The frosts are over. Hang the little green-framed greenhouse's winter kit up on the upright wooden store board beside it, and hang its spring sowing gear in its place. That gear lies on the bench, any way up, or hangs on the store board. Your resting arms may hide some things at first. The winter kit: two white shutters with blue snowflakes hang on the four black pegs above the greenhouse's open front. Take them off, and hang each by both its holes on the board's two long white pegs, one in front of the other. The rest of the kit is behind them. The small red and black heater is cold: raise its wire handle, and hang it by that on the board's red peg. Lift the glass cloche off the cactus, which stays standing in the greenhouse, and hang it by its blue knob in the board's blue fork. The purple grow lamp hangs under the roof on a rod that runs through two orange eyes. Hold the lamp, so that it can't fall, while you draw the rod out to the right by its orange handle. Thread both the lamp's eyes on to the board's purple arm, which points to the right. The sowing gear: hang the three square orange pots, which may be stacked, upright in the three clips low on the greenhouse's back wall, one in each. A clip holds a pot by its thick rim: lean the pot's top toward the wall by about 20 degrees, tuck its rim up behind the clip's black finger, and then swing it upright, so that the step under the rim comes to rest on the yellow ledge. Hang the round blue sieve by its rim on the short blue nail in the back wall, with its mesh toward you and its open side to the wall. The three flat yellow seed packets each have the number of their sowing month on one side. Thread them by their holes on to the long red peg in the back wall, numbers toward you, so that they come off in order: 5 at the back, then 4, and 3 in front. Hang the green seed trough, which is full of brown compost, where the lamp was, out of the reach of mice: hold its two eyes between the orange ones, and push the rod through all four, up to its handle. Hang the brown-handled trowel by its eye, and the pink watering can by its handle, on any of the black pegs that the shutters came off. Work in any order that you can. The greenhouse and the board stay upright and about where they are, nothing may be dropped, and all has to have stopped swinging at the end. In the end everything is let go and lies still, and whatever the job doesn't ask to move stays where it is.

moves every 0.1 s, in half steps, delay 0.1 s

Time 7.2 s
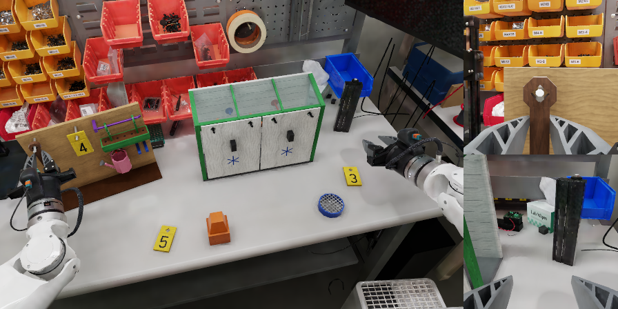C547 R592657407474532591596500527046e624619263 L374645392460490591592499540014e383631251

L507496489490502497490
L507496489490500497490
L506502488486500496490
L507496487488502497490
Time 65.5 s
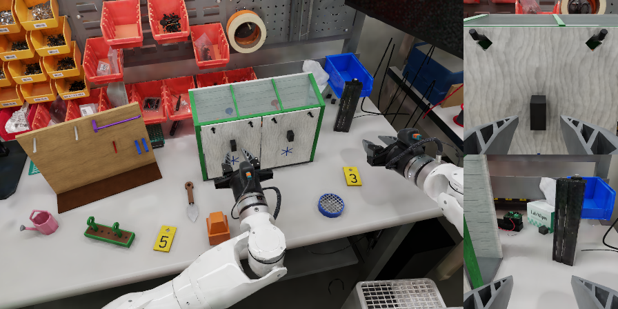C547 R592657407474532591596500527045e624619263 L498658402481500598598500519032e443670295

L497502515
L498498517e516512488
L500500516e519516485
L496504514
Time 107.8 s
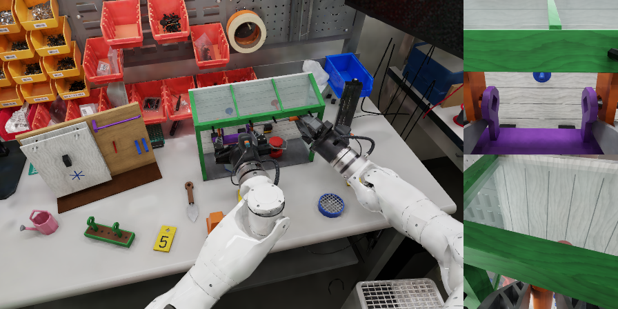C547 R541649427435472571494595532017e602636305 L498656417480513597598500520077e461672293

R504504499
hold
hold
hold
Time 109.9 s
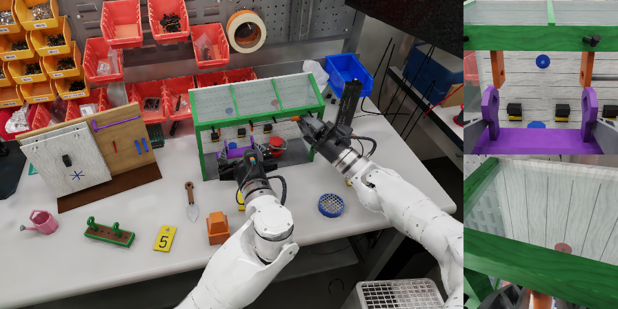C547 R542649427435472571494595532017e602636305 L501656404480515597598499520077e461677286

L502504496e508504491
L500504497e507504492
L500504497
hold
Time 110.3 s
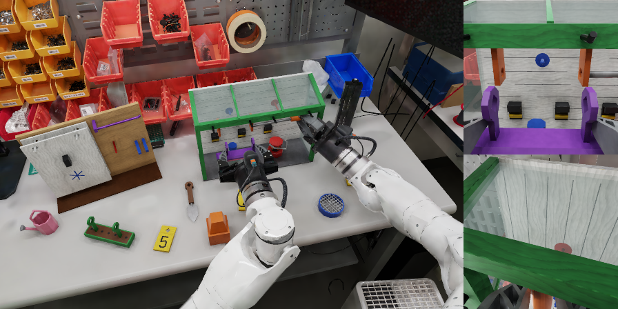C547 R542649427435472571494595532017e602636305 L501657403480514597598500520077e461678285

hold
hold
R499500498
R498502497
R493502495
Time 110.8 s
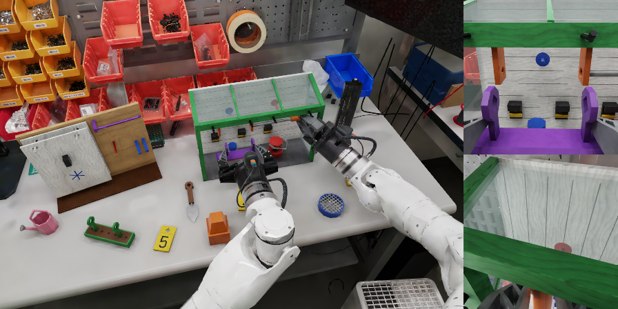C547 R542649427435472571494595532017e602636304 L501657403480515597598500520077e462678284

R488504494
R489502496
R488502497
R488500497
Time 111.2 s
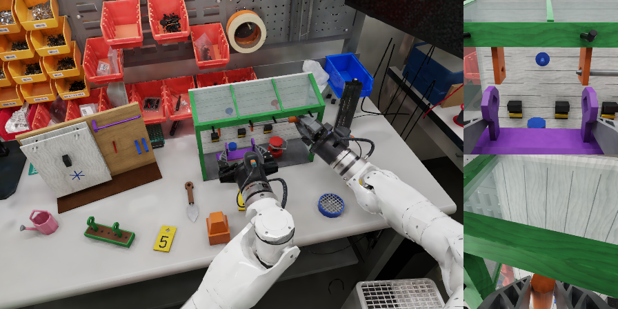C547 R540650426435472571494594532017e603636304 L501657403480515597598500520077e462678284

R486500498
R487500500
R486500498
R485500497
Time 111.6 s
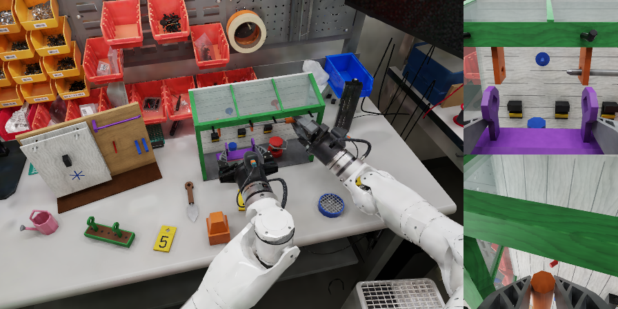C547 R538650425435472571494594532017e603636304 L501657403480515597598500520077e461678284

R485500497
R486500498
R487500500
R486500498
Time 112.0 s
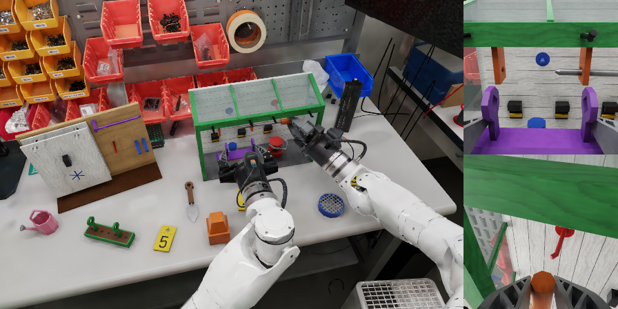C547 R535650424435472571494594532017e603637304 L501657403480515597598500520077e461678284

R483500498
R486500498
R487500500
R484500500
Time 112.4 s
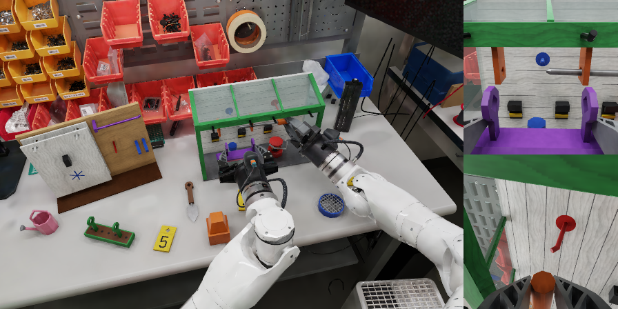C547 R532650424435472571494594532017e602637304 L501657403480515597598500520077e461678284

R482500499
R483500498
R483500498
R483500498
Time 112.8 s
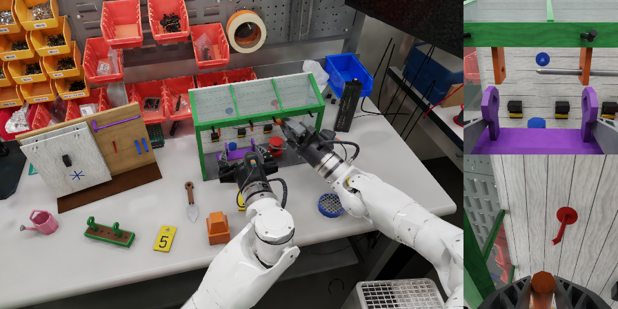C547 R529650423435472571494594532017e602637304 L501657403480515597598500520077e461678284

R483500498
R483500498
R483500498
R483500498
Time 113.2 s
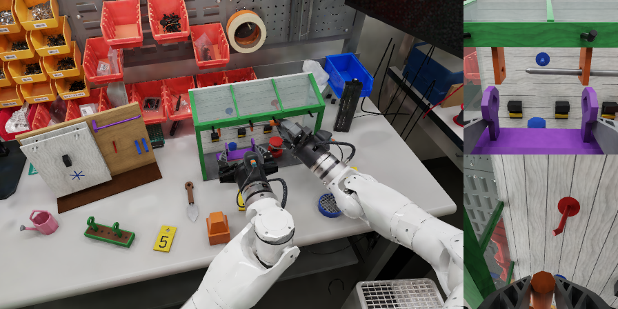C547 R526650423435472571494594532017e602637304 L501657403480515597598500520077e461678284

R483500498
R486500498e498512497
R485500497e498512497
R485502497
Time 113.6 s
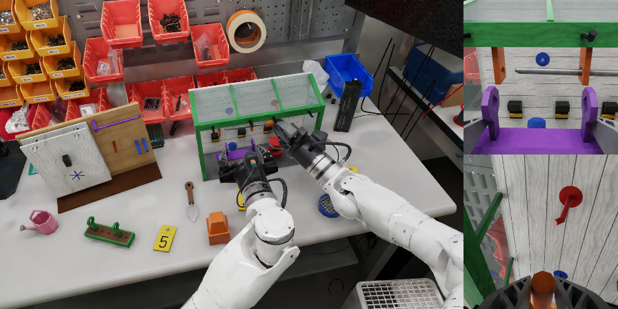C547 R524650422435472571494594532017e602638304 L501657403480515597598500520077e461678284

R482500496
R480500498
R482500496
R482500496
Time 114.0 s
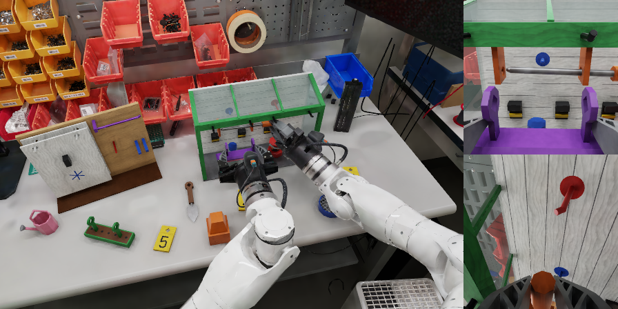C547 R521650422435472571494594532017e601639304 L501657403480515597598500520077e461678284

R482502496
R479502496
R476502496
R475502494
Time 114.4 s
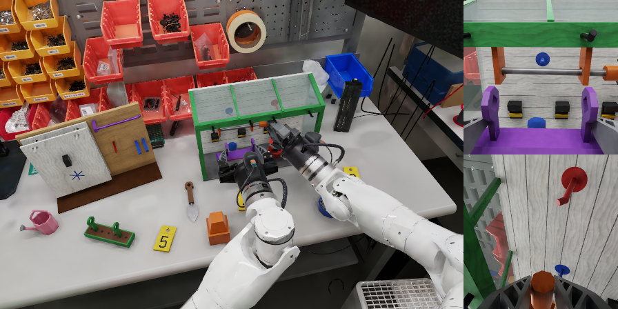C547 R519650422436472571494594533017e601639305 L501657403480515597598500520077e461678284

R478502495
R483502495
R483500498
R484500500
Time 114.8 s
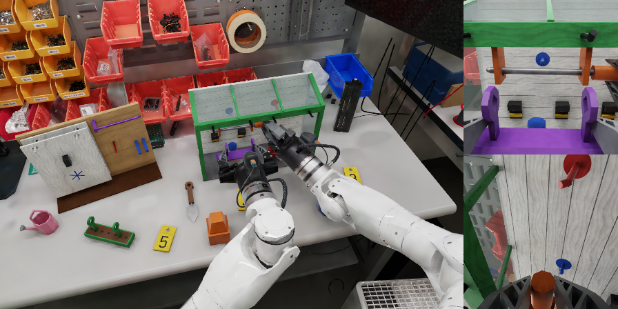C547 R516649421436472571494594533017e600639305 L501657403480515597598500520077e461678284

R487500500
R493498501
R496498501
R497500500
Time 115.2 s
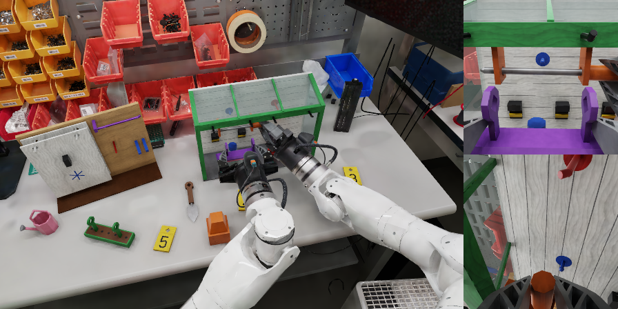C547 R514650421435472571494594532017e600639306 L501657403480515597598500520077e461678284

R497500500
R496498501
R497500500
R497500500498498501514 L472490494500498500490
R497500500498498501512 L444482488502496499490
R498498501500500500510 L428478486503496495490
R519502488 L430480482
R533508471 L429480477503496498490
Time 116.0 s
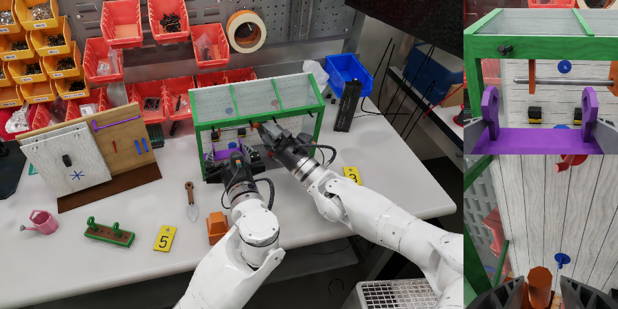C547 R514650420435472571494595532028e600639305 L491654400479514597598499521077e456680282

R541518462 L430480476503496498490
R528514478 L459490487
R523514484502502493500 L458488485502498499490
R526516482506504485500 L445488479502498499490
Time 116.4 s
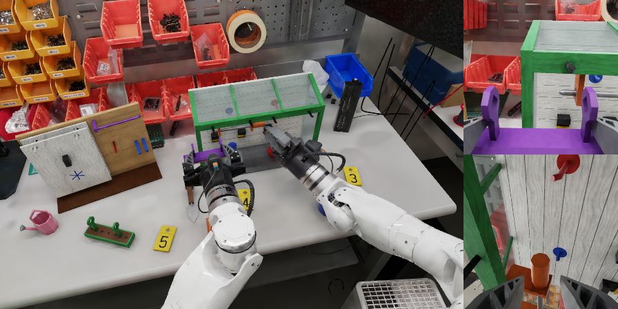C547 R519652415435472571495595532028e604639301 L480650396477512597597498523077e448681278

R534520481506506482500 L427484476
R523512490503504490500 L459490487
R515510496503506488500 L455490495500498497490
R512512499507506479500 L440490499
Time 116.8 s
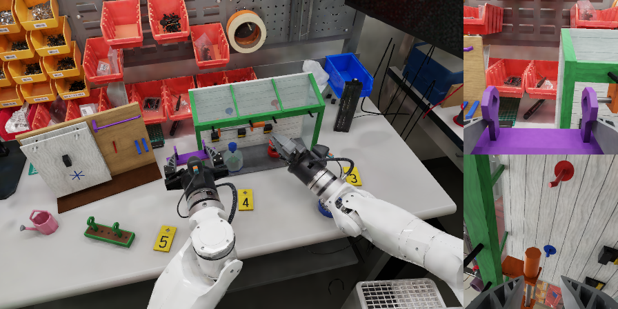C547 R523656412435477572505594535028e608637298 L469648393476512596597497524077e442682274

R514512499507506477500 L422486498
R517510502509508475500 L435486521
R516510500509508475500 L445488543498498501490
R516510500508508478500 L445488553
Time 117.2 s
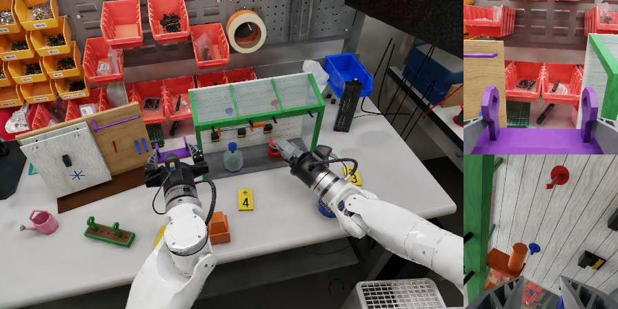C547 R525659412435484574523589539028e610635296 L457646395476512596597497524077e435681273

R516510500508506478487 L456490560497498502490
R516512500507506477487 L468490569
R517510502507508477492 L476490573496500501490e485466555
R516510500508508478500 L480492572e485464555
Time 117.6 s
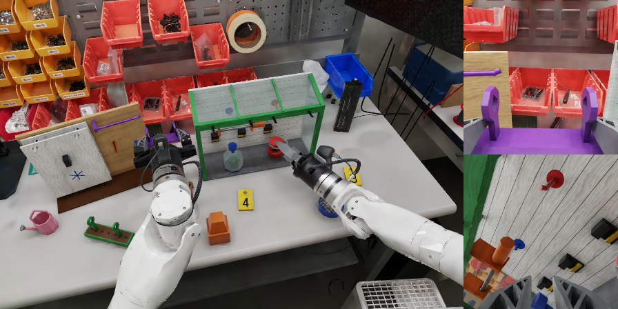C547 R528663412436491577539582542016e611632294 L450644408476514596597499525077e433677281

R514510499510506477500 L481490573
R514512499509506475500 L487496574497502502490
R510504500504504486500 L492498545
R513508500506506482500 L498498514
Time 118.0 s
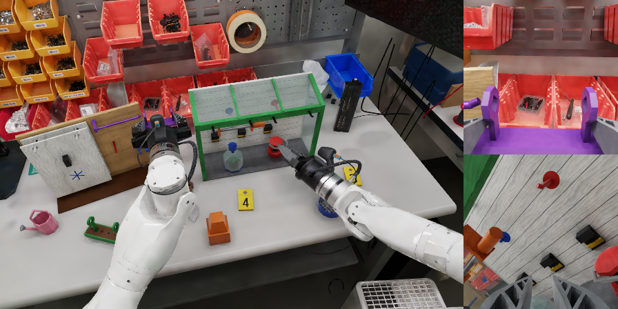C547 R530665412439497579554572544015e613630293 L446642421476515596597500524077e431670290

R517518502509510470500 L504504502
R520520500511510466500 L504502502
R520516500511510466500 L504502502
R520518500511510466485 L504502502
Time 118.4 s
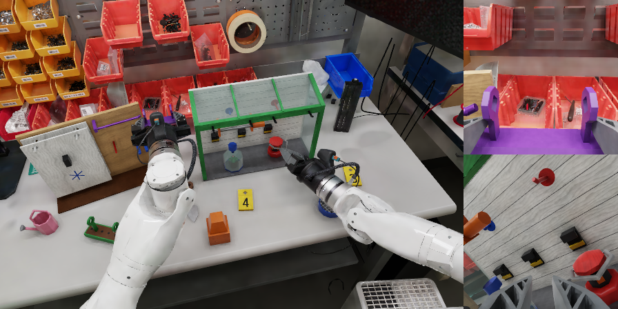C547 R533670412444504583570556544015e614629292 L446642422476515596597501524077e431670291

R517516499511510466485
R520518500511510466500
R520518500511510466500 Le491492505
R518518501511510469500 Le491492505
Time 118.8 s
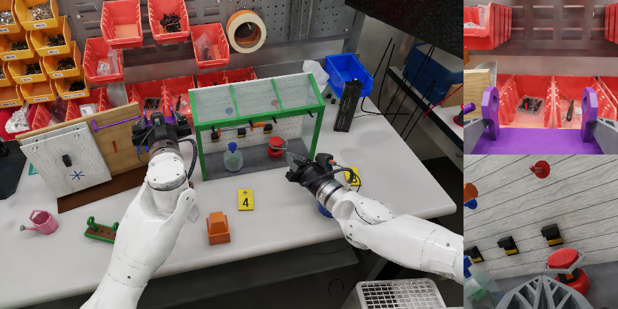C547 R537674412453510587585532542000e614627291 L447643422476515596597500524077e431669291

R513514500510508474500 L496498501
R507512499507506479500
R503506498503502488500
R504506499503502488500
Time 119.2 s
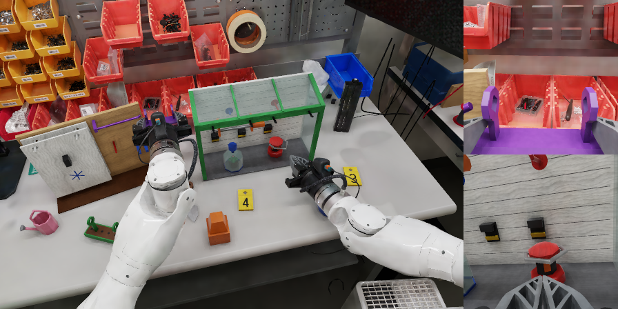C547 R540677412460513591591514539000e614627292 L447643422476516596597500524077e430669292

R510508503505504483500
R508510501505506483500
R504510499505504483500
R502506499503502490500
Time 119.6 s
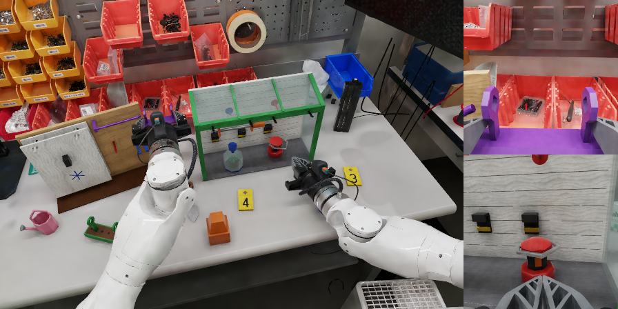C547 R541679412464514592593503536000e614627292 L446642422476515596597500524077e430669292

hold
hold
hold
L499502498500498500490
L498502497502496499490
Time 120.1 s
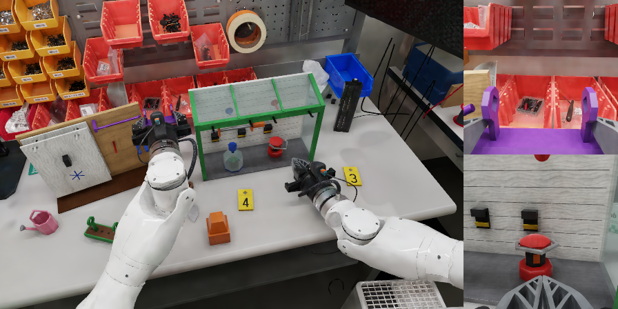C547 R542680412465514593594500535000e614627293 L446642422476515596597500524077e430669292

L497502500502492499490
L494504499500488500490
L494502499500490500490
L494498499500490500490
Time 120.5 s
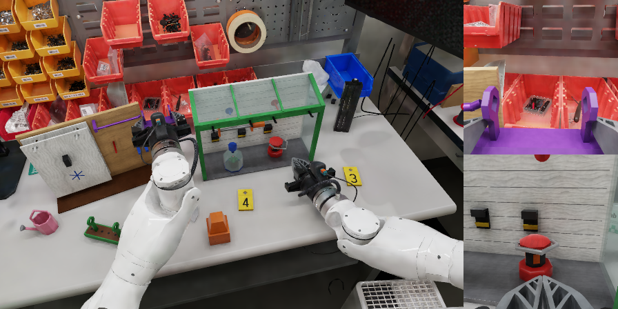C547 R542679412465514593594500535000e614627293 L445643422470515594595500530077e433669293

L493500498500492500490
L497500500500494500490
L492502499500492500490
L493504498500492500490
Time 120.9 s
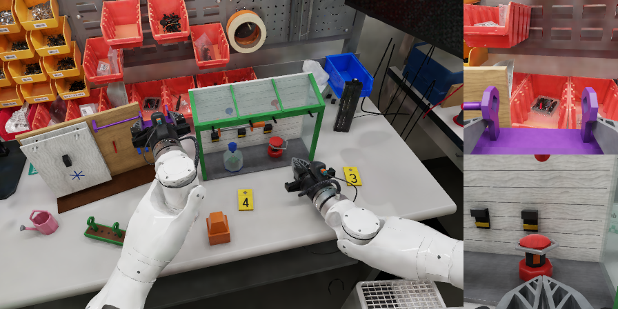C547 R542679412465514593594500535000e614627293 L443643422465515592593500536077e435669294

L493504498500492500490
L492502499500492500490
L490500497
L488500494
